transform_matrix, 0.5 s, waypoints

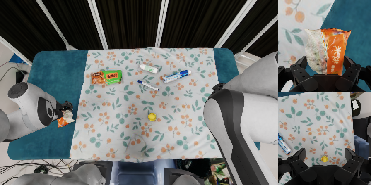R 332 -256 324, 1 2 -100, -100 4 -1, 85. L 308 438 74, -1 -1 -100, -54 84 -1, 78. Camera 154 2 881, 37 4 -93, 10 -99 0
right matrix: -0.045 -0.999 0.011 0.332 -0.999 0.045 0.016 -0.256 -0.017 -0.010 -1.000 0.324; gripper: 0.085
left matrix: -0.842 -0.540 -0.009 0.308 -0.540 0.842 -0.014 0.438 0.015 -0.007 -1.000 0.074; gripper: 0.078

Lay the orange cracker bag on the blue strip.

left matrix: -0.821 -0.571 -0.016 0.286 -0.571 0.821 -0.008 0.518 0.018 0.002 -1.000 0.049; gripper: 0.079
